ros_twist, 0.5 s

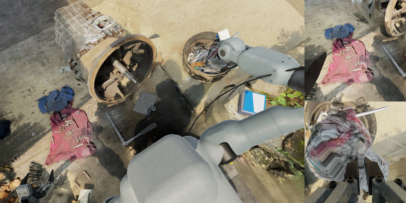R 330 -599 508, 23 -45 -86, -30 -88 38, 9. L 299 441 550, 74 -32 -59, -40 -92 -1, 101. Camera 88 10 1462, 23 -15 -96, -54 -84 0

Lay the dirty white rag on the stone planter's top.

right_twist: {linear: {x: -0.168, y: -0.176, z: 0.106}, angular: {x: 0.17, y: -0.13, z: -0.13}}
right_gripper: {position: 0.000}
left_twist: {linear: {x: 0.000, y: 0.000, z: 0.000}, angular: {x: 0.00, y: 0.00, z: 0.00}}
left_gripper: {position: 0.101}
